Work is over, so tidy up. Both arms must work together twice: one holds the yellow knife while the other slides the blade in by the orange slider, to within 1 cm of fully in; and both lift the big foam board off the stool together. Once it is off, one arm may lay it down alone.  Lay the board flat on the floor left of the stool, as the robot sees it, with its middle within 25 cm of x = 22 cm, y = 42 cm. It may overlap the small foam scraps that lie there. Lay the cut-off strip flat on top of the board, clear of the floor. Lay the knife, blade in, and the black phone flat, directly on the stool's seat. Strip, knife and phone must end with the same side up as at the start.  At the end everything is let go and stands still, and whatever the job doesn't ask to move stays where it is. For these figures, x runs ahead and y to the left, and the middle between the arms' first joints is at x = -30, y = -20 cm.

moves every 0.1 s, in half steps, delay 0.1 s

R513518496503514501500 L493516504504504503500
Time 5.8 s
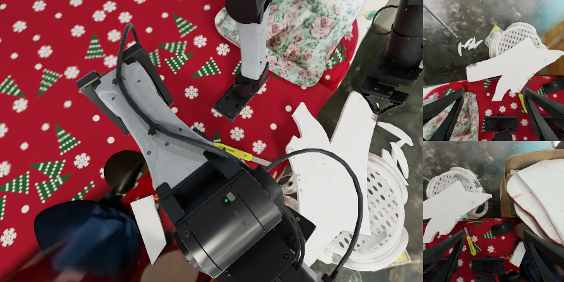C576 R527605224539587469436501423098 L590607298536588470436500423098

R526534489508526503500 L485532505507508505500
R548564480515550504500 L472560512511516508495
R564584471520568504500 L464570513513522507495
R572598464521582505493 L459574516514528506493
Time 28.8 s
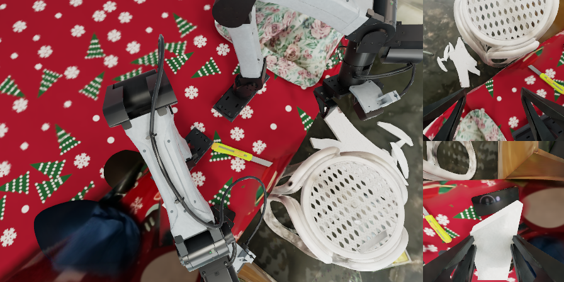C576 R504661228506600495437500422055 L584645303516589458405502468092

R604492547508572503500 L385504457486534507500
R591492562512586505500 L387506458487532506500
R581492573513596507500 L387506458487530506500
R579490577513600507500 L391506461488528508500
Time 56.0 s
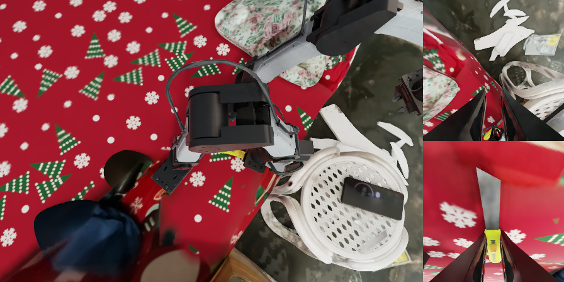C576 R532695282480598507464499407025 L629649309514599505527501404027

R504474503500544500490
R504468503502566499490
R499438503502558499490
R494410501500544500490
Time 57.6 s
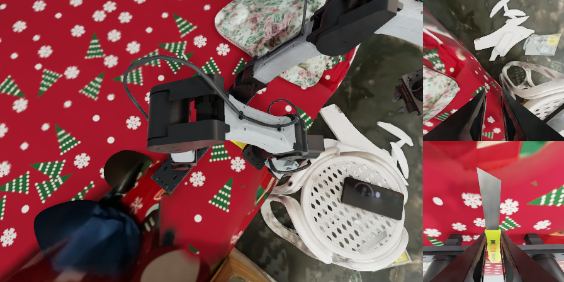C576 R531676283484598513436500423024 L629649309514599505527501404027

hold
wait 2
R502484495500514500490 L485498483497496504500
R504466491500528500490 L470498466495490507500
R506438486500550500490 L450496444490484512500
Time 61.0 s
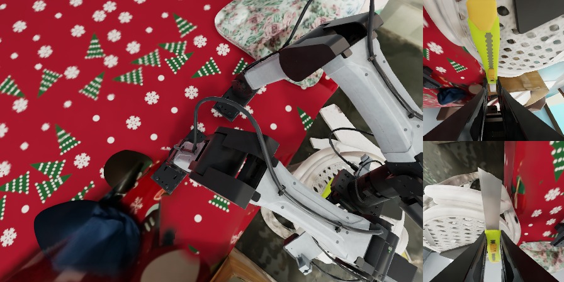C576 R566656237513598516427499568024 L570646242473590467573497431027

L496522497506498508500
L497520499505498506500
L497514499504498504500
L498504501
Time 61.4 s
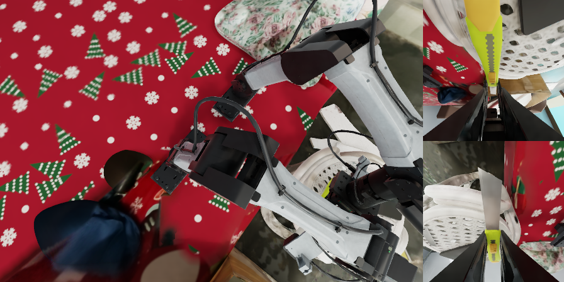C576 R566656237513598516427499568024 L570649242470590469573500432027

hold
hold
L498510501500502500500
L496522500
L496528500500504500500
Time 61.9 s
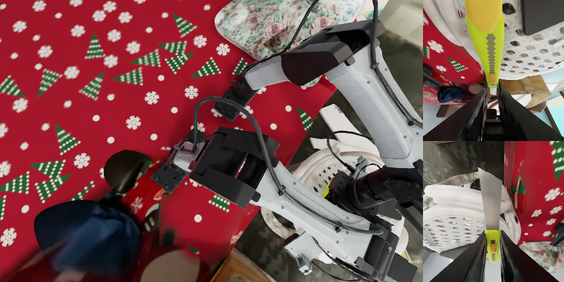C576 R566656237513598516427499568024 L570649242470590469574501432027

L496528497
L500516496
L500510496
L500506496497504499495
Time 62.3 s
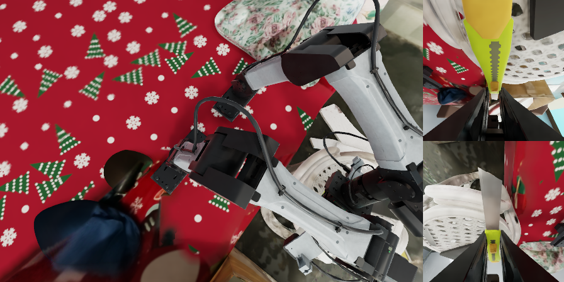C576 R566656237513598516427499568024 L569653242469590470573502432027

L501504497499504498495
L499504498499504498495
L499504498499502498495
L500502500499502498495
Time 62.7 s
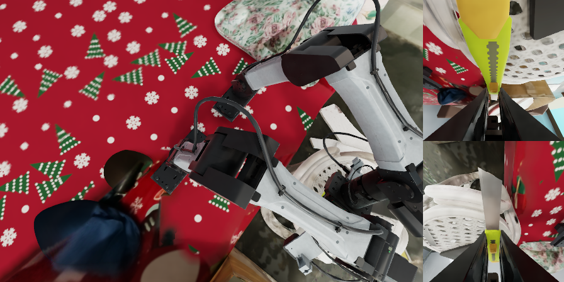C576 R566656237513598516427499568024 L569653242469590469573502432021

L500502500500502500495
L501500502500500500495
L501500502500500500495
L501500502500500500495
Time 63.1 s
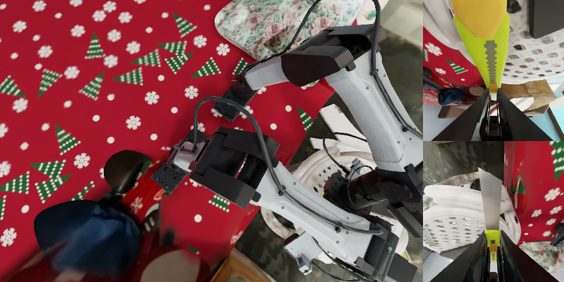C576 R566656237513598516427499568024 L569654242469590469572501431013

L499500503500500500495
hold
hold
L499500503500500500508
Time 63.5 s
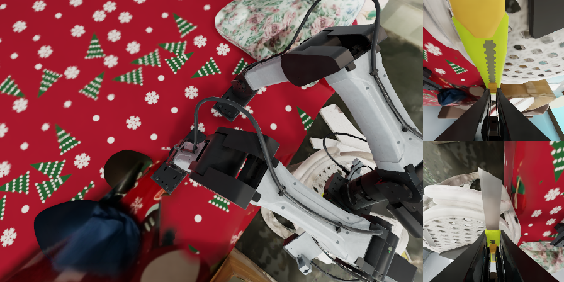C576 R566656237513598516427499568024 L569654242469590469572501431012

hold
hold
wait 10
L511498513510500493500
L521498525517500485500
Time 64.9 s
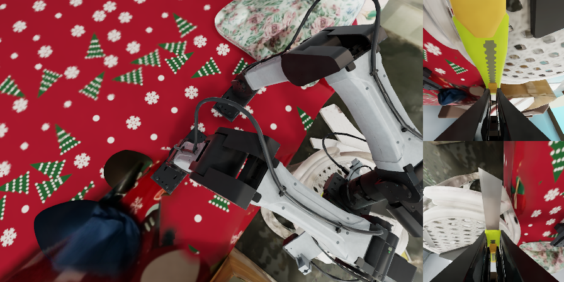C576 R565657237512598516427498568024 L569654241469590469572501431012

L530496534525500479500
L538498541529500472500
R495500494 L546500547534500470500
R492502488491498504490 L548504552536500469500
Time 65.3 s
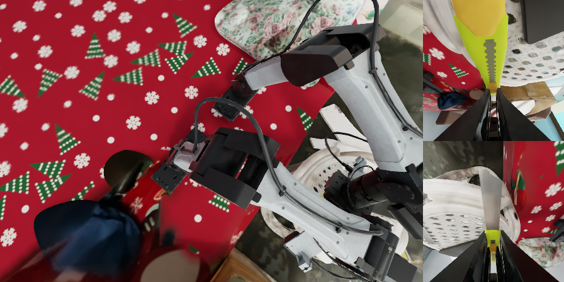C576 R567656238515597520427497569024 L571653243474593474572500431012

R489502487491498504490 L554504558531498473509
R486504485489500505490 L557506561526498480500
R486504485490500507490 L560506566523498484500
R487504487492500506490 L565506573522496487500
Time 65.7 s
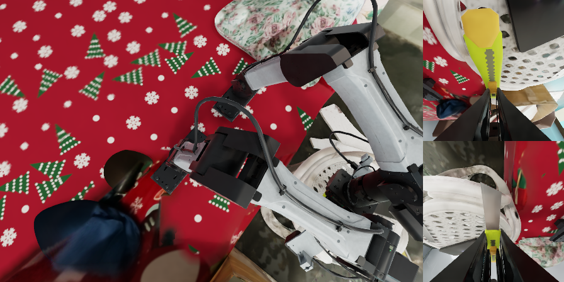C576 R567656239516597519427498568024 L573653246481596479571499429012

R487504491494500505490 L567504576522496487500
R487502493496500504490 L564504575521496488500
R489502496 L554504564521496488500
R493504499 L545504554520496486500
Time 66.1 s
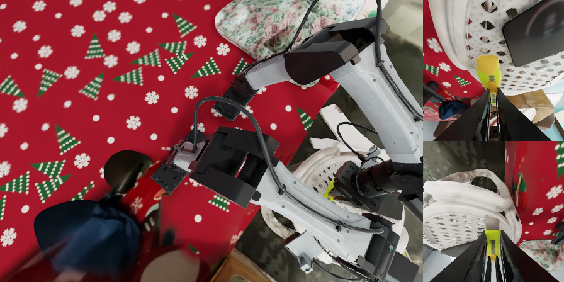C576 R567656237515598516427500568024 L579653251480596480571500430012

R494504501 L536504545518496487500
R495504503 L531504540518496487500
R496502502 L530502539516496487500
L532500538516496487500
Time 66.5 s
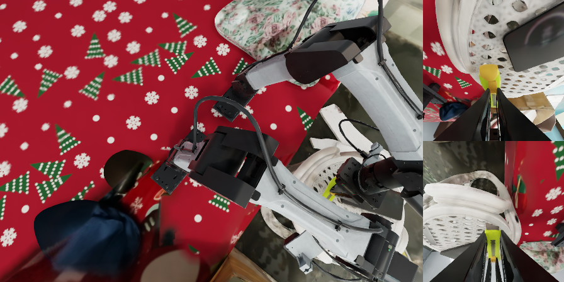C576 R566656237514598515427499568024 L580653253481596482571501429013

L529500532514496488500
L524500526513498489500
L518498518511498490500
L515498513507498492500
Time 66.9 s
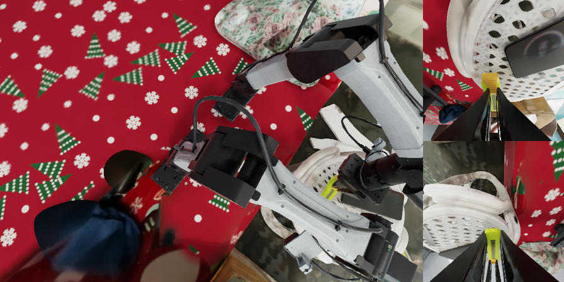C576 R566656237513598515426499568024 L582653255483597485572502430013

L514498511507498492500
L513500509505498493500
L513500509505498493500
L513500509505498493500
L513500509505498493500
L513500509505498493500
L513500509505498493500
L513500509505498493500
L513500509505498493500
L513500509505498493500
L513500509505498493500
L513500507505498493514
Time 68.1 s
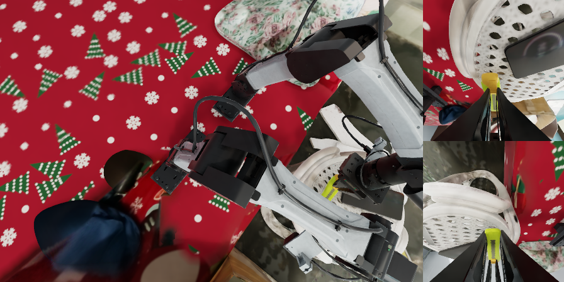C576 R566656237513598516426499568024 L582653256483598486572502430013

L513500507505498493500
R504498504 L505498497499500498509
R517496525510498493490 L484494468487504506500
R521496528512496492490 L478468464483506506500
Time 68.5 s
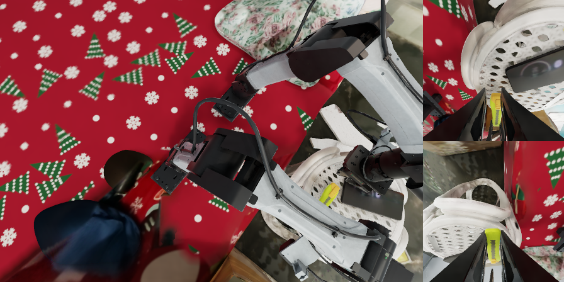C576 R563657233510599511429500570024 L587654263491599496574504433026

R521496528512496492490 L478446469485506505500
R529500519510478493490 L487444506493512486500
R537504506506460495490 L495452545501518466500
R543508492505446497490 L500466580510530457510
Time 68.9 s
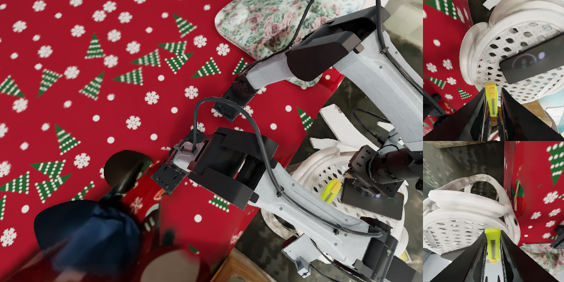C576 R565656235512598514425500566024 L588647262497600494571498430026

R540520487504440500490 L512472588512540452510
R524532495506450504490 L523482587510556466530
R508538503504464504490 L526494588513568482525
R499540507504478504490 L528498591514576493538
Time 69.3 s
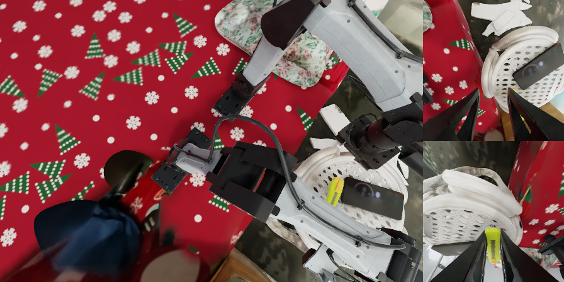C576 R572657232510598517412501547024 L587642279517599502555492417054

R500542504504488503490 L520500593515582499525
R500540504504492503490 L510502573512576501526
R504534503504496503490 L505500555508570503514
R506526499 L502504521502550504508
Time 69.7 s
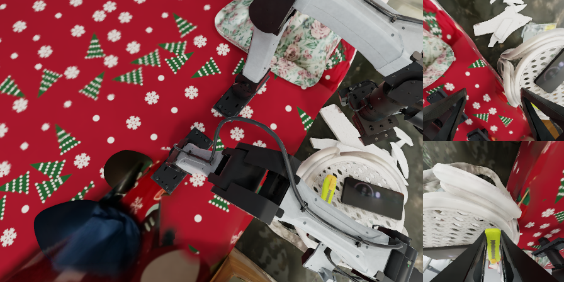C576 R571660233508598519409500541024 L591640297520598506527501404094

R506524499 L499508498497534504500
R506524499 L495512485496520504500
R504524500 L494512483493512504500
R504520500503498501527 L494510483491508504500
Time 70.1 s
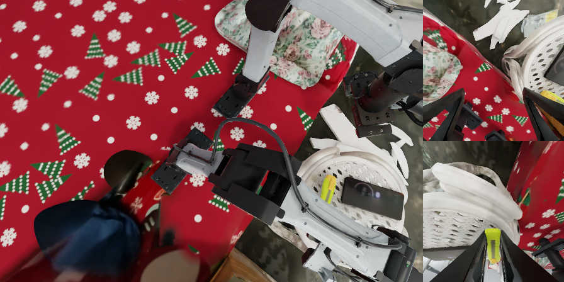C576 R571661233508598519409499541024 L592639300520598507512505401098

R503512501502498499527 L494510483490504503500
R501506502500498500523 L496508482490504503500
L498504483489502501500
L503500487491500500500
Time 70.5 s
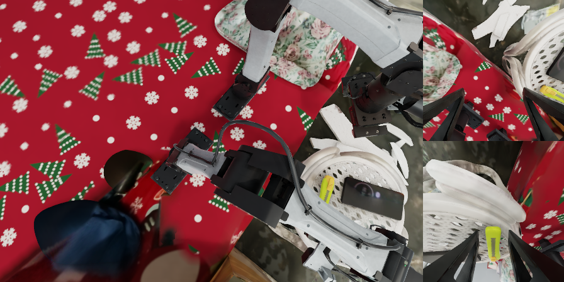C576 R572663233508598520408499540050 L591641300518598506509504401098

L503498492
L500500496
hold
hold
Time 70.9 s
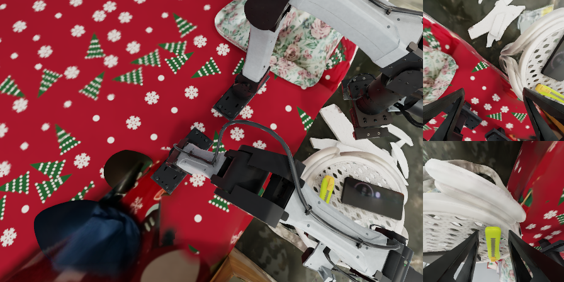C576 R572663233508598520408499540050 L591641298518598502509501400098

hold
R499478498494502496500
R499456498489502492500
R492424497480498487500
R486392494471494483500
R453388490462476487515
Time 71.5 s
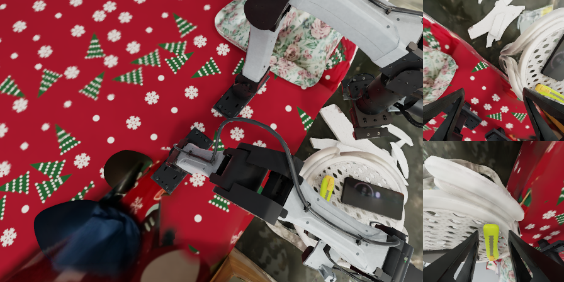C576 R571660234509598517408501538050 L591641298518598502509501400098

R417406490458460496515
R384434491457446508521
R373450487455438513514
R374452480455434513520
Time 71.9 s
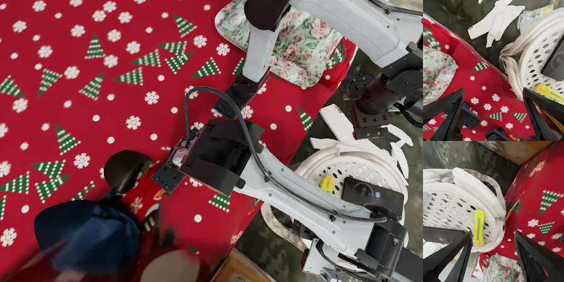C576 R560649235509600502402509519075 L591641298518598502509501400098

R377450477453432512513
R397452473457440508514
R414456471461448506508
R452468470470466504500
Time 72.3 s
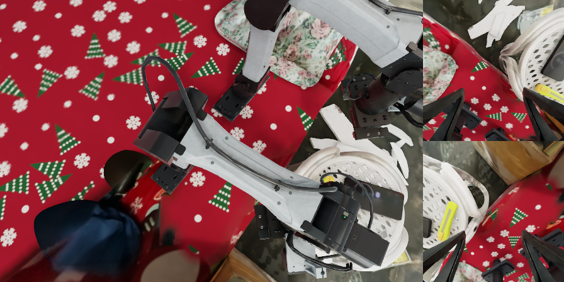C576 R541644236505599487401503486096 L591641298518598502509501400098

R477478476480480501500
R494484479487492500500
R497486481489498496500
R496486482491502496500
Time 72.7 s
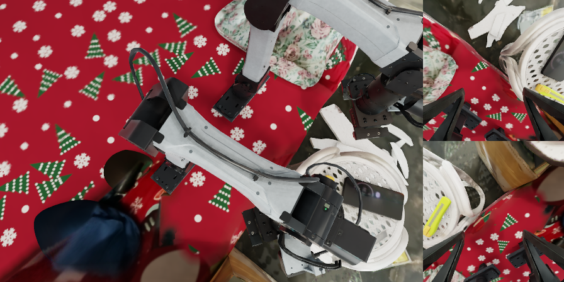C576 R537642235504598481404499473098 L591641298518598502509501400098

R496486484491502496500
R496486487494502496500
R498488492494502496500
R500492496
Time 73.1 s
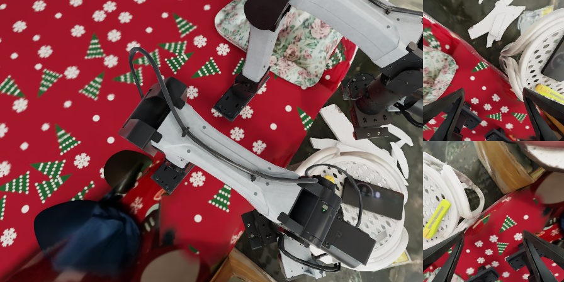C576 R537641233505598479404499473098 L591641298519598502509501400098

R501494497
hold
hold
hold
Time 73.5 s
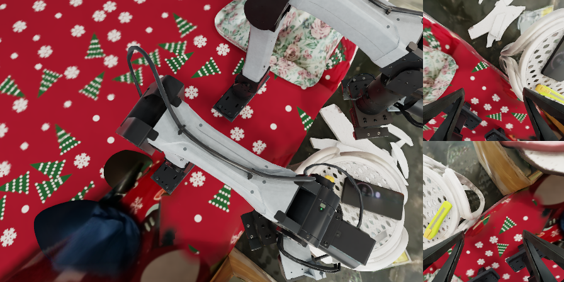C576 R537640232505597477404499474098 L591641298519598502509501400098

hold
hold
hold
hold
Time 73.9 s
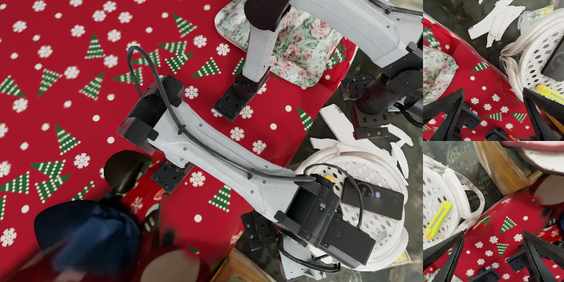C576 R537640232505597477404499474098 L591641298519598502509501400098

hold
hold
hold
hold
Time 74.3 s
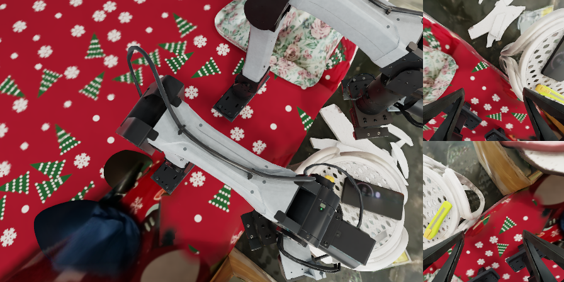C576 R537640232505597477404499474098 L591641298519598502509501400098

hold
hold
hold
hold
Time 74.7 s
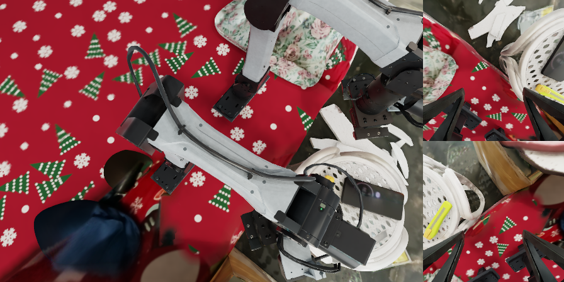C576 R537640232505597477404499474098 L591641298519598502509501400098

done
